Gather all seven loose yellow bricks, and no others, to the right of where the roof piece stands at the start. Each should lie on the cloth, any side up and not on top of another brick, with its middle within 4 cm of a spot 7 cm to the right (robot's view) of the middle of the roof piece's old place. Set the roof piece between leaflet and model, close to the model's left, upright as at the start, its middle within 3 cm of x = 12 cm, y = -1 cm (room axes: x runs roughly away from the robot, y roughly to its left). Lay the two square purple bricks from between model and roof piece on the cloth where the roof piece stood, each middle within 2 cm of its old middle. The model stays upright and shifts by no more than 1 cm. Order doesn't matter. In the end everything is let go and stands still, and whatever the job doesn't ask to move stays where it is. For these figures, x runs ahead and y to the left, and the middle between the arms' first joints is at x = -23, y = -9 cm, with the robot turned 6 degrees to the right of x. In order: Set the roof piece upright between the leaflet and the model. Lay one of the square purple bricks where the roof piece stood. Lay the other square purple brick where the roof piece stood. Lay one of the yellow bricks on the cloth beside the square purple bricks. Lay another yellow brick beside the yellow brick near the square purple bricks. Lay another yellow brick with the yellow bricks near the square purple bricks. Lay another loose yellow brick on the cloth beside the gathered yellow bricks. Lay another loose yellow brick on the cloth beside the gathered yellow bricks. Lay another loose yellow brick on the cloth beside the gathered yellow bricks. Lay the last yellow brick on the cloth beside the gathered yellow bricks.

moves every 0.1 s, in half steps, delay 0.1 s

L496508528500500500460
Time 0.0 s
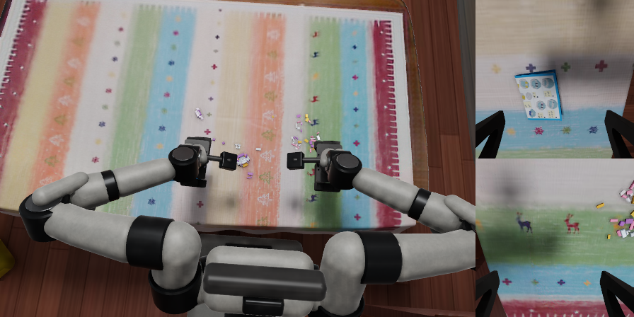C573 R559775322499600500506500600089e611688265 L472777327501600499490499401089e412690281

L492516557500500500460
L493512547500500500460
L497514540500502500480
L496520550e516512527
L491520567e518514531
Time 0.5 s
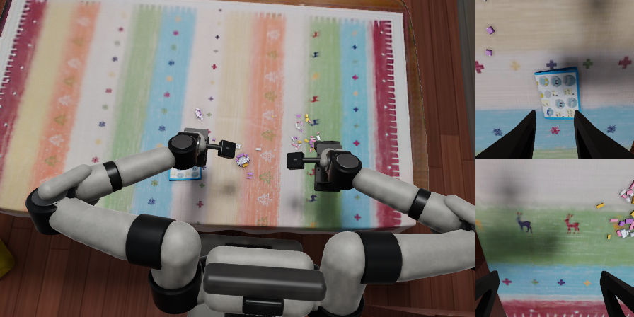C573 R559775322499600500506500600089e611688265 L471780337501600499489499401033e413692285

L493514569
L499514568
L501516564
L493520563
L495524563498504500500
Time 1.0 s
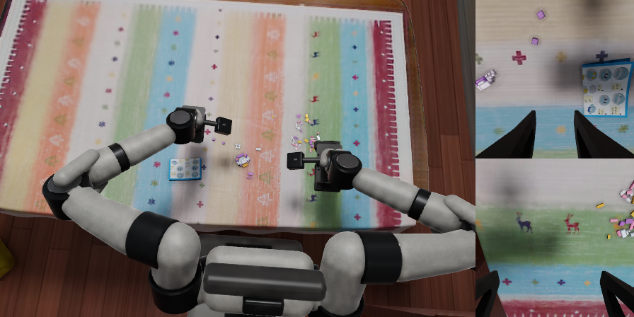C573 R559775322499600500506500600089e611688265 L468783355500600500490500401033e418697292

L494522561
L497520562
L497522562
L496522558
L500516532
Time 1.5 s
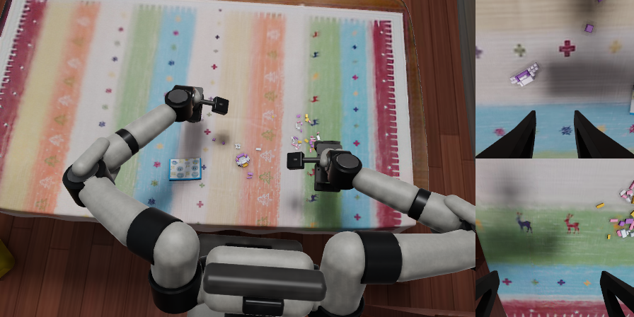C573 R559775322499600500506500600089e611688265 L466787372500600500488500401033e425703299

L500514524
L498514526
L496514530500500500500
L498514522
L499512516
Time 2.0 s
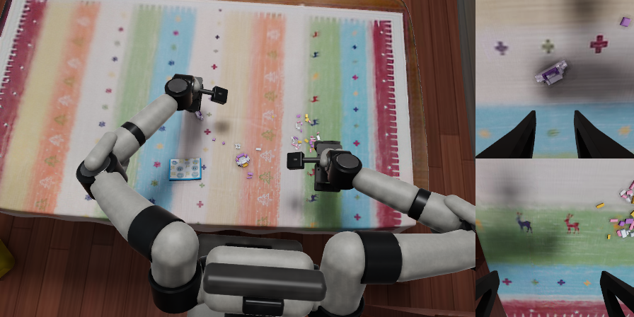C573 R559775322499600500506500600089e611688265 L465789381500600501488501401033e429706303

L497510512
L498508506
L498512500
L500516498
L498518496
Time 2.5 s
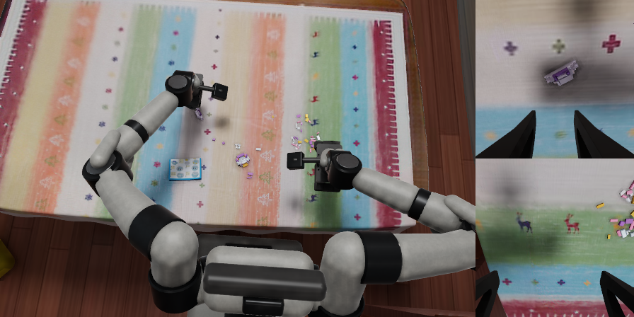C573 R559775322499600500506500600089e611688265 L466790383500600500488500401033e432708305

L498518496
L498516498
L498514500
L498508500
L498506500
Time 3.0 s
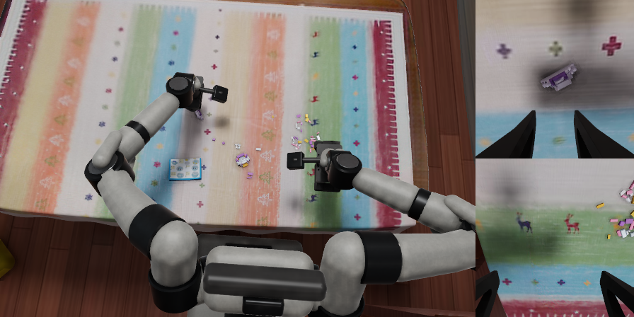C573 R559775322499600500506500600089e611688265 L466792382500600499488499401033e432709305

L496504500
L496504500
L498504500
L498504500
hold
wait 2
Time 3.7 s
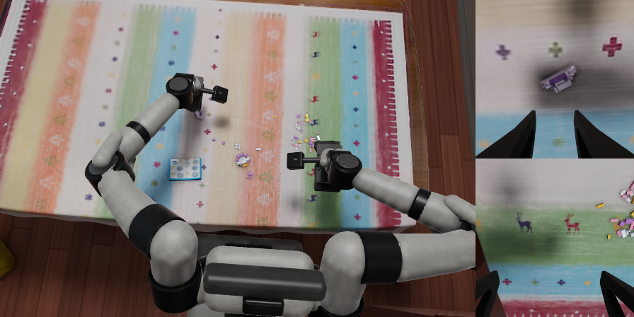C573 R559775322499600500506500600089e611688265 L466793382500600499488499401033e432710305

hold
L500500500502540500500
L498500500502578500500
L490500499500590502500
L486498501500588504500
L494498502500590502500
L510496503500592498500
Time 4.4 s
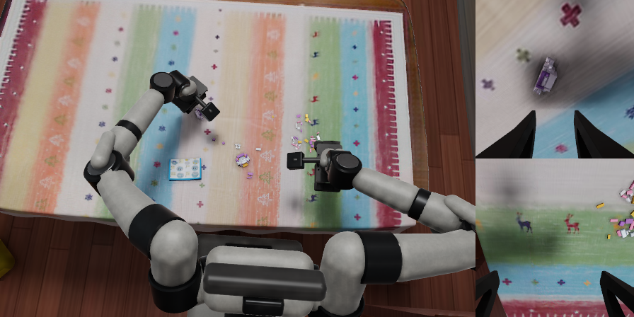C573 R559775322499600500506500600089e611688265 L464795382499600499426499433033e432710305

L518506501500552498500
L528522494500514500500
L523532492
L517538491
L506536494
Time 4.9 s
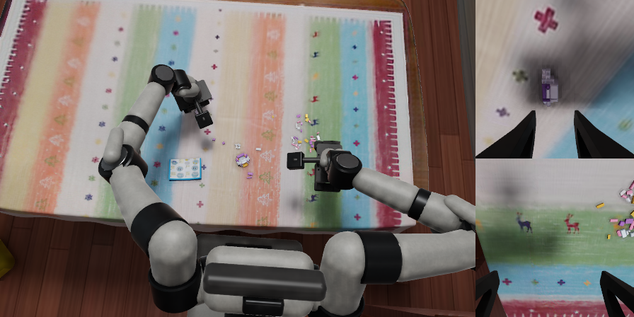C573 R559775322499600500506500600089e611688265 L467798382500600500409500459033e438712309

L504532498
L502524500
L504520500
L504514502
L502510500
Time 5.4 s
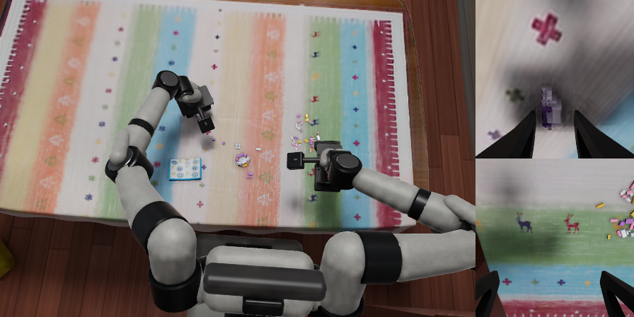C573 R559775322499600500506500600089e611688265 L468804381499600500409499459033e441716309

L504506500
L504504500
L504502500500500500476
L502500500500500500476
L502500500500500500489
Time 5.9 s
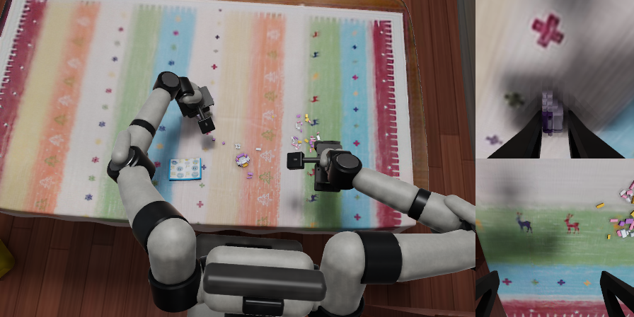C573 R559775322499600500506500600089e611688265 L468805381499600500409499459019e441716310

hold
hold
L500500500500500500495
L498490506500500500505
L499480510
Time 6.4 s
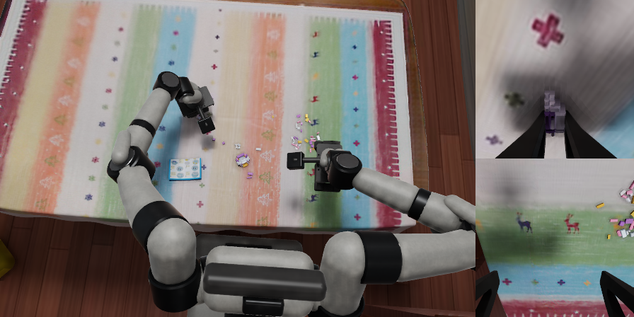C573 R559775322499600500506500600089e611688265 L468805381499600500409499459015e441716310

L499464508
L498450506
L494462506
L492482505
L496496500
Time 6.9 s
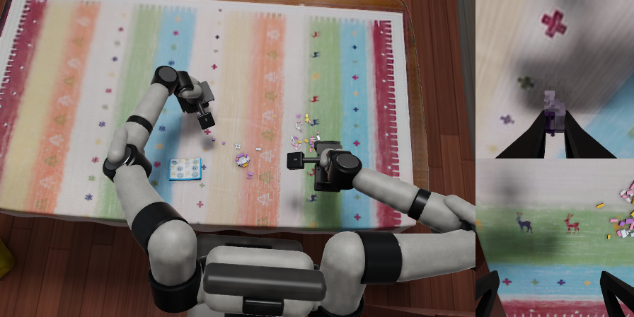C573 R559775322499600500506500600089e611688265 L469799382500600501408500460015e440713310

L494498500
L494498500
L496498500
hold
hold
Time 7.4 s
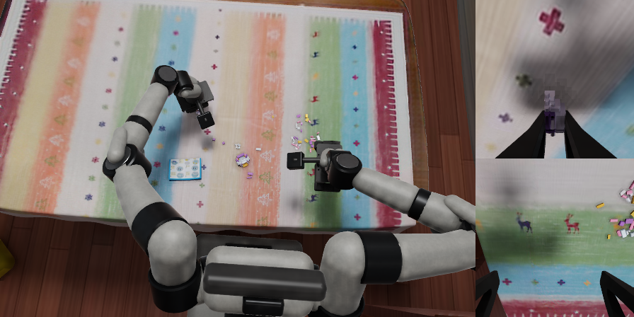C573 R559775322499600500506500600089e611688265 L468799382499600500408500460015e439713309

L512500471
L522500442
L514500443
L504498450
L508498443
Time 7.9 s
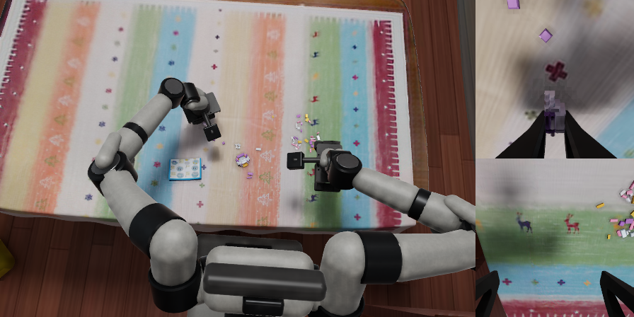C573 R559775322499600500506500600089e611688265 L473799372500600500408500460015e432711305

L517500431
L509496461
L511494465
L513494453
L523498430
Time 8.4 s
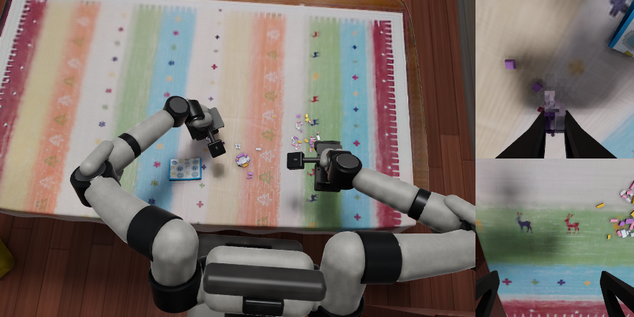C573 R559775322499600500506500600089e611688265 L476799359499600500409499459015e425707299

L513500459
L511498465
L515500455
L522504442
L521514452
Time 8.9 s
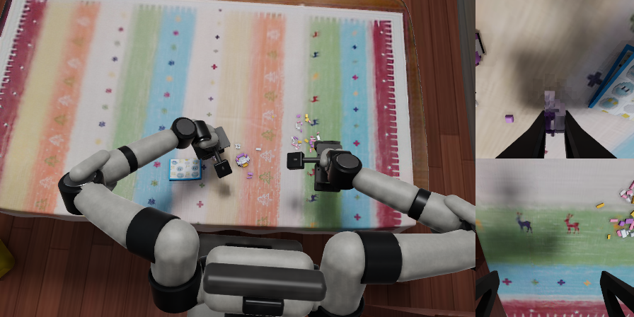C573 R559775322499600500506500600089e611688265 L481800344499600498409498459015e421705295

L515522461
L506530475
L505534486
L504520502
L502510506
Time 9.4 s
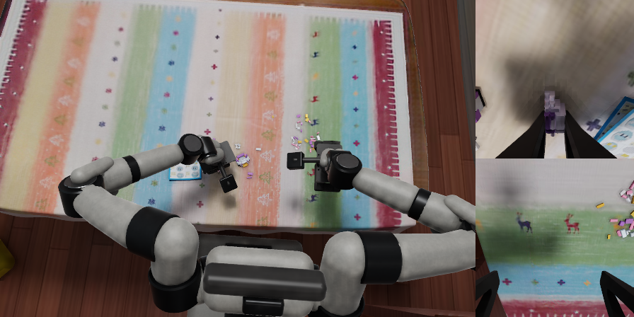C573 R559775322499600500506500600089e611688265 L484805336499600499409499459015e420706293

L502504506504500498514
L502504506504500498513
L500504504502500500508
L500502504
L500502504
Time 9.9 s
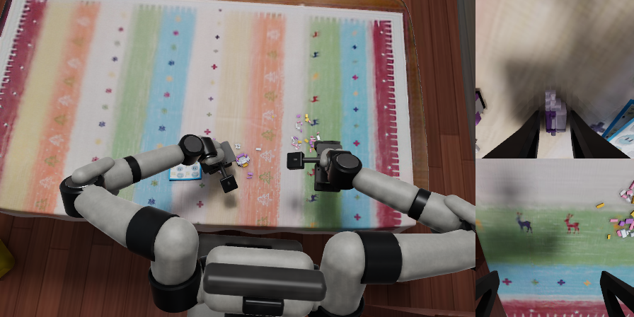C573 R559775322499600500506500600089e611688265 L485805337500600499409499459026e420707293

hold
L500486504
L498472506
L489452517
L484436527
L486452525
L495480508
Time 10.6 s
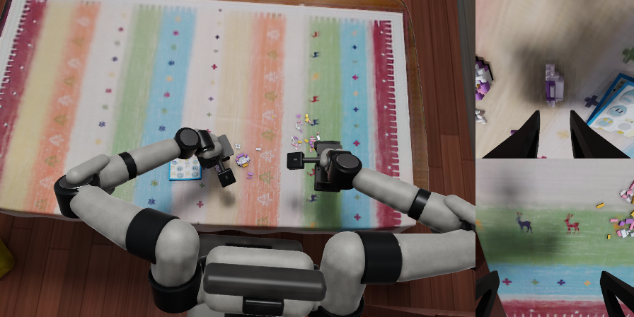C573 R559775322499600500506500600089e611688265 L483798341500600501409500458026e420703293

L500496494
L499500490
L499500490
L500498494
hold
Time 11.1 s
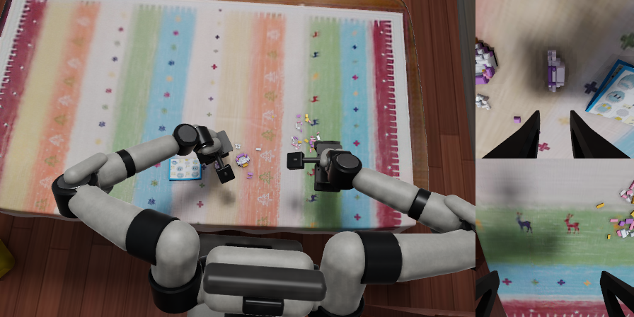C573 R559775322499600500506500600089e611688265 L482796342499600501409500458026e420702293

hold
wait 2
L510504527500502500492
L520508551500502500492
L524504554504500498495
L525504538
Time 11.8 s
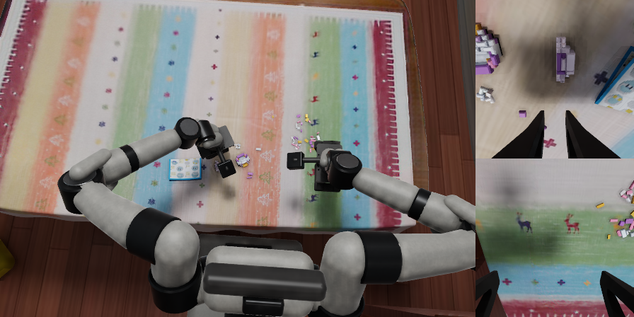C573 R559775322499600500506500600089e611688265 L484796347499600501409499459018e422704296

L518508533500502498500
L516508533
L516502529
L514504521
L511504519500502500500
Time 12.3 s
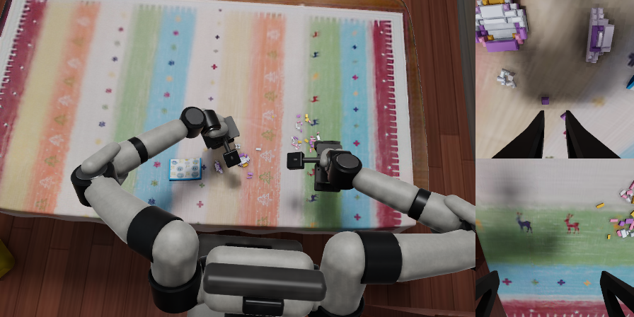C573 R559775322499600500506500600089e611688265 L488798354500600501408500460018e426707300

L509502513
L505504510
L502508506
L500512504
L502512504
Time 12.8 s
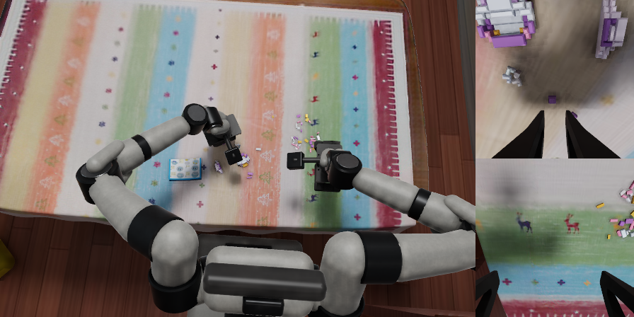C573 R559775322499600500506500600089e611688265 L489799355500600500408500461018e428709301

L502512506
L502508506
L504504506
L503502508
L503502508
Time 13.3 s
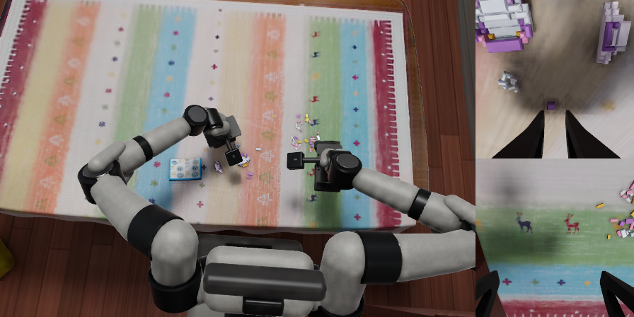C573 R559775322499600500506500600089e611688265 L489801355499600499408499461018e428710301

L502500506
L502498504
hold
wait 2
L500504502
L500508502
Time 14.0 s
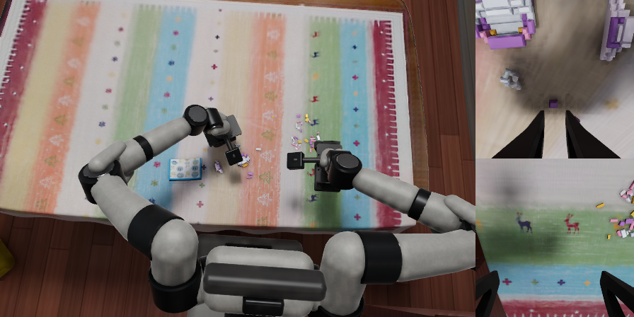C573 R559775322499600500506500600089e611688265 L489801356500600500408500461018e429710301

L500512500
L500512500
L502512500500498500500
L502510502
L502508500
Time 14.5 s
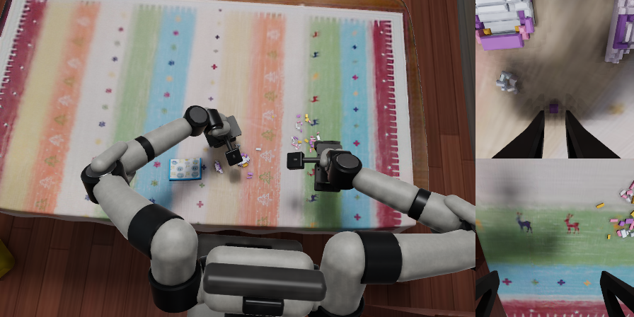C573 R559775322499600500506500600089e611688265 L489803356500600500408500461018e429712302

L498508502
L498508502
L500508500
L502506500
L502506500
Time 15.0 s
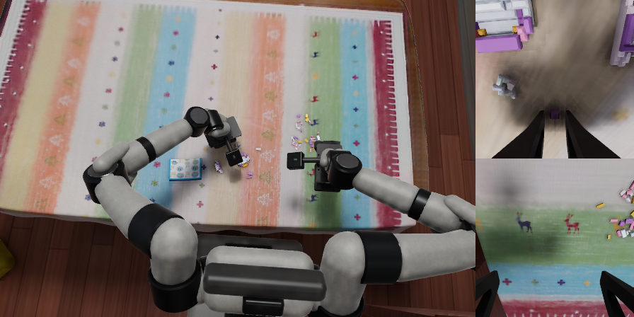C573 R559775322499600500506500600089e611688265 L489805356500600500408500461018e430713302

L498506500
L498506500
L500500500
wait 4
L500504500
L500504500500500500495
L500502500500500500495
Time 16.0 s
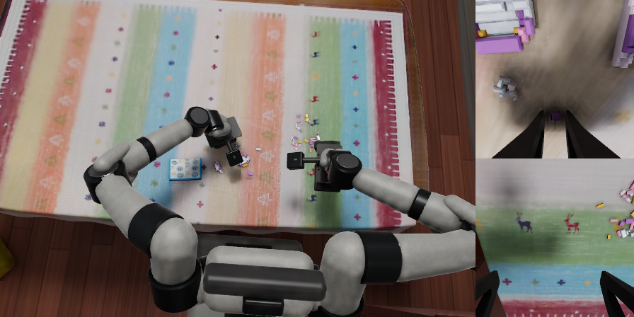C573 R559775322499600500506500600089e611688265 L489805356500600500408500461018e430713302

L500502500500500500494
L502502500500500500495
L502502500500500500495
L502502500500498500495
L502502498500498500495
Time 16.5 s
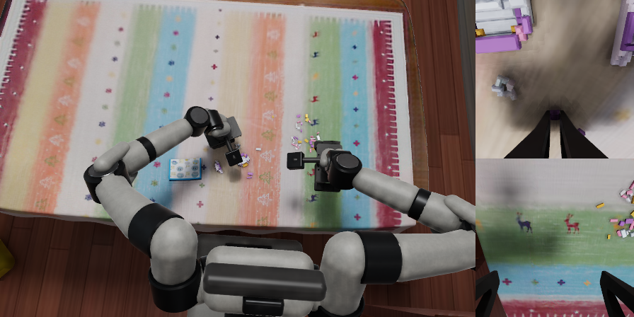C573 R559775322499600500506500600089e611688265 L489805356499600500408500461007e430713302

L502502498500498500495
L502502500500498500495
L500502500500500500495
L500492502500500500507
L500482504
L498466504
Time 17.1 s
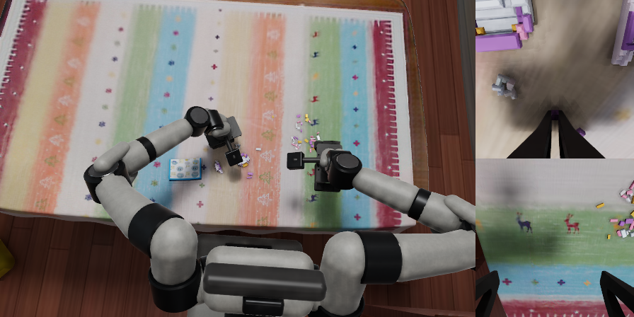C573 R559775322499600500506500600089e611688265 L489805357499600500408500461006e430713302

L496452502
L494462504
L492482505
L494496498
L494498496
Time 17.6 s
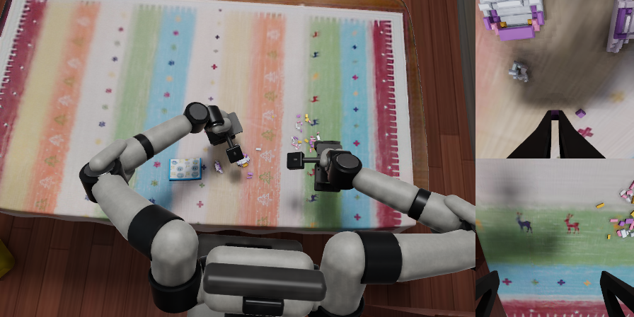C573 R559775322499600500506500600089e611688265 L490799357500600501408501462006e429710302

L492498499
L492498499
L496498498
hold
hold
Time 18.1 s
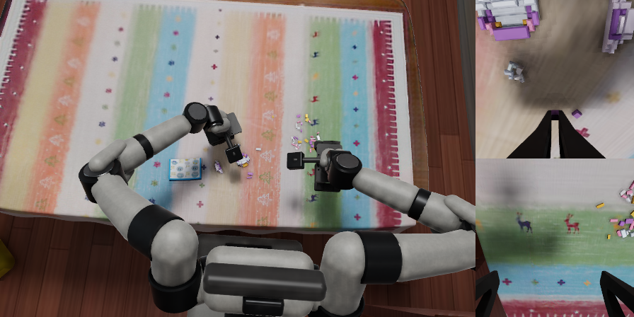C573 R559775322499600500506500600089e611688265 L489799357500600500408500461006e429709302

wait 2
L482494521500486500500
L463488541500472500500
L450490556502468500500
L446498554500472500500
L461502539498480500500
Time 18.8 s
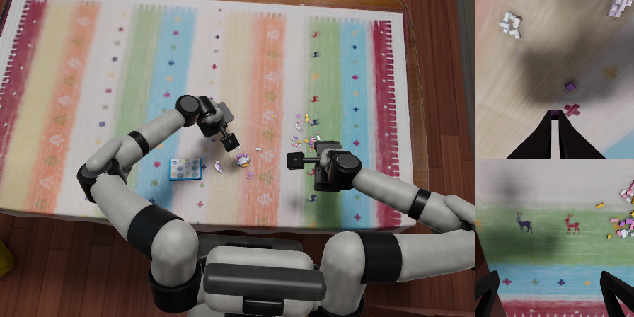C573 R559775322499600500506500600089e611688265 L482797365500600501416500446006e429709302

L463504541498478500500
L467508543500476498500
L477506536500480498500
L472514530498478498500
L468522534498472498500
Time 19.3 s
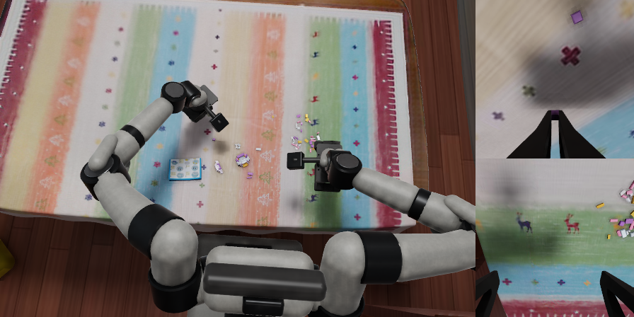C573 R559775322499600500506500600089e611688265 L471797377499600501429500430006e430710303

L478532528498468500500
L489540515498468500500
L504538502498482498500
L508530497
L506518500
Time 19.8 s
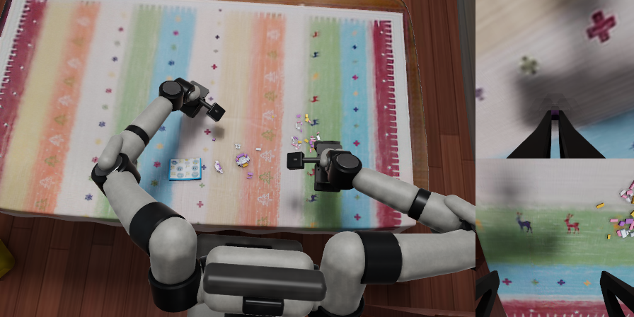C573 R559775322499600500506500600089e611688265 L465803382499600500446499416006e434715305

L504512502
L506506504502502498514
L504506504502502498506
L504504502
L506506500
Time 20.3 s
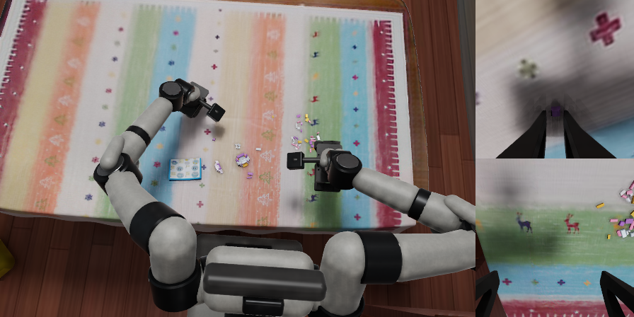C573 R559775322499600500506500600089e611688265 L465805382499600499448499415014e435716305

L504506500
L504506500
L504504500
L502490504
L501480508
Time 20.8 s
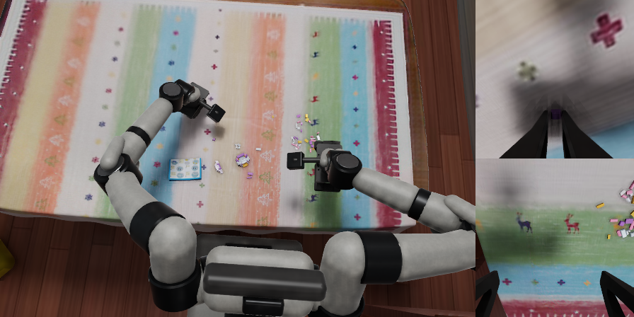C573 R559775322499600500506500600089e611688265 L466805382500600499447499415012e434716305

L504462496
L513450481
L507462487
L494486496
L490498497
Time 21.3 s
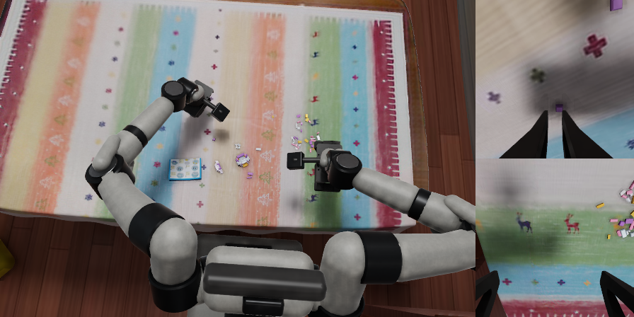C573 R559775322499600500506500600089e611688265 L469798381501600501445502416012e431712304

L492498497
L494500494
L496500494
L496500496
hold
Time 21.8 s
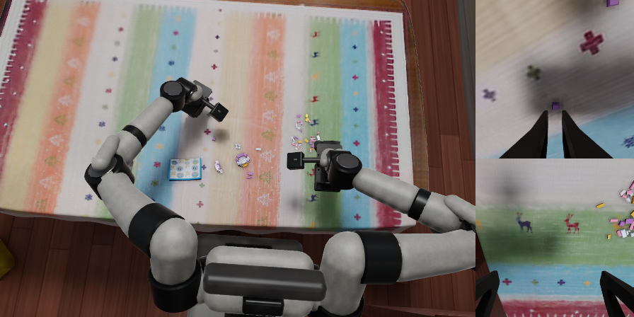C573 R559775322499600500506500600089e611688265 L468798380500600500446501416012e431712304

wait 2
L516496477500492502506
L531492452500486502506
L544494439500488498500
L540494447502490498500
L529496456504490500500
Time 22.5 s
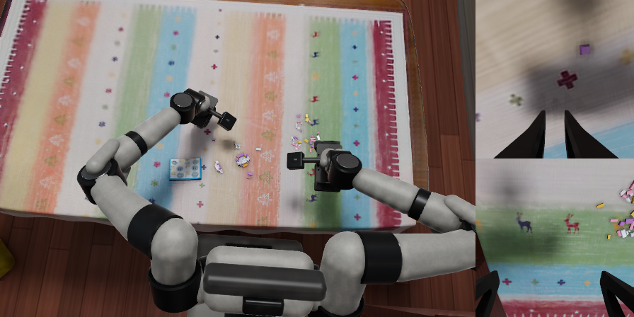C573 R559775322499600500506500600089e611688265 L474798370499600498454498411016e428710301

L518496477504494500500
L517498483502494500500
L519498483504494500500
L520500476502494498500
L521500480
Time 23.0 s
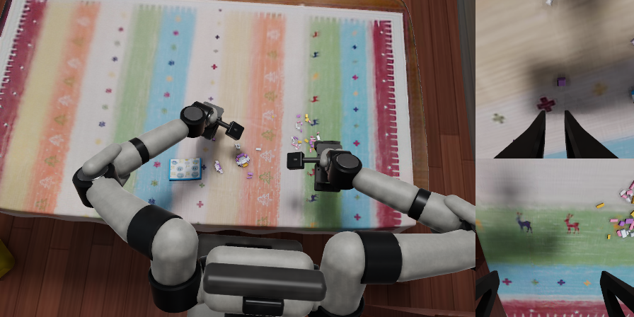C573 R559775322499600500506500600089e611688265 L478798362499600499460498408016e426709299

L511502489504496500500
L509504489502496500500
L508500495
L506504502
L504508502
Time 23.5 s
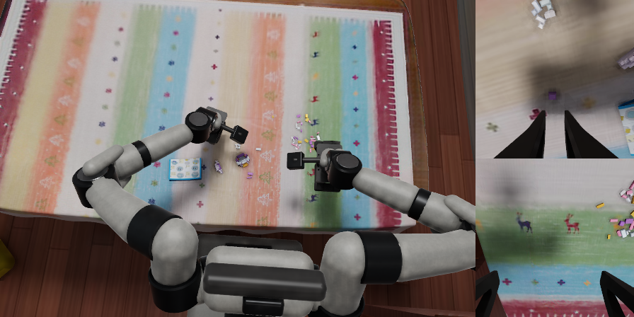C573 R559775322499600500506500600089e611688265 L480798359499600499463499407016e426710299

L504512504
L504512504
L506514502
L506510502
L506506502
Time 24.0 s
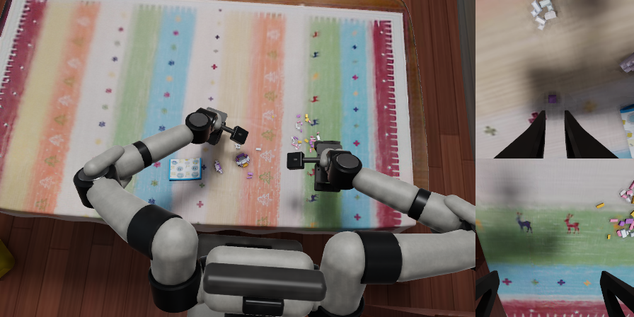C573 R559775322499600500506500600089e611688265 L481800359499600499463499407016e426710299

L504504502
L504504502
L502504502
hold
hold
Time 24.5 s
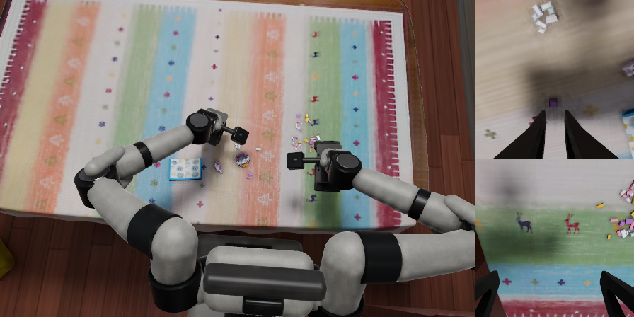C573 R559775322499600500506500600089e611688265 L481800359500600499463499407016e426711299

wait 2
L500510502
L500522504
L500522502
L502516500
L502508502
